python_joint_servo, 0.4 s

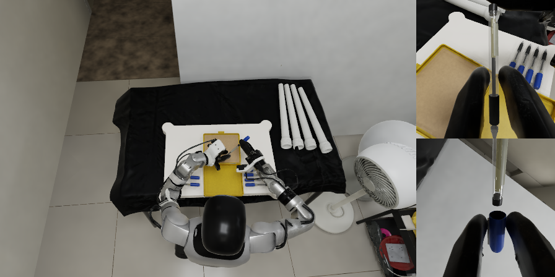R joints -45 -66 50 -16 -52 8 2, 377 -77 241, 81 59 -2, -32 47 82, 16. L joints -47 23 -11 -19 -34 78 -24, 336 -16 199, 48 -74 -48, -82 -57 5, 7. Camera -119 39 1155, 48 3 -88, 10 -100 2
right.servo_j([-0.777, -1.154, 0.867, -0.284, -0.907, 0.138, 0.035])
right.gripper.move(0.016)
left.servo_j([-0.814, 0.396, -0.184, -0.333, -0.586, 1.358, -0.419])
left.gripper.move(0.007)

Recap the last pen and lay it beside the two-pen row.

right.servo_j([-0.748, -1.128, 0.875, -0.313, -0.921, 0.183, 0.051])
right.gripper.move(0.000)
left.gripper.move(0.000)
